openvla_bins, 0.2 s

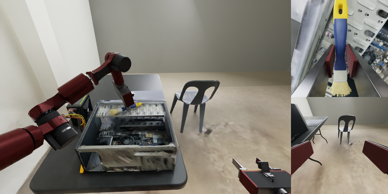R 418 268 570, -1 -20 98, 100 0 1, 92. L -100 52 770, 14 73 66, 48 54 -69, 20. Base. Camera 643, 0 -85 -53

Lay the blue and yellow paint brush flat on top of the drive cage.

128 128 128 128 128 128 255 128 129 129 128 128 128 0 128 128 128
